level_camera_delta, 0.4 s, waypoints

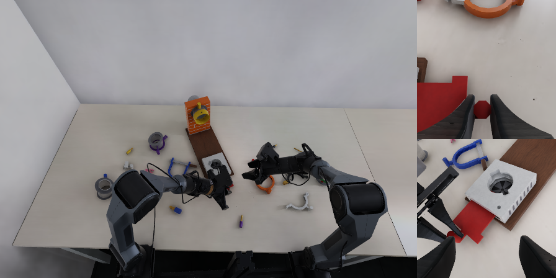R 152 815 417, -76 62 19, 46 30 84, 60. L 74 890 364, 60 77 22, 34 0 -94, 14. Camera 929, 0 82 57, 100 0 0

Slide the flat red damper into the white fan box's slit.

R500500500500500500501 L495500514499500500486
